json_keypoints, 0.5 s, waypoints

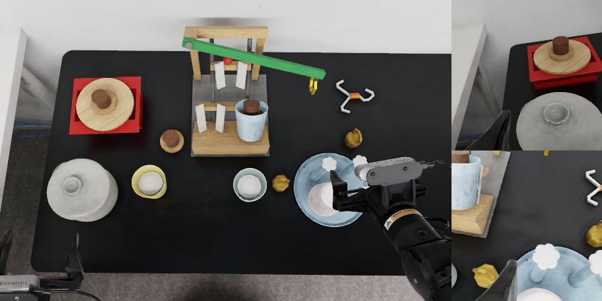R 286 -258 242, 71 7 -70, 15 -99 5, 96. L 177 305 241, 94 4 -33, -2 -98 -18, 100. Camera 149 -6 859, 28 -1 -96, -2 -100 0
{"right": {"points": [200.2, -266.8, 325.2, 277.2, -200.8, 238.7, 294.7, -315.3, 244.7]}, "left": {"points": [64.2, 300.2, 280.8, 176.0, 245.6, 230.4, 178.5, 364.1, 251.5]}}

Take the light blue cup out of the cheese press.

{"right": {"points": [359.3, -136.2, 276.9, 405.7, -60.6, 177.8, 422.9, -173.6, 166.2]}}
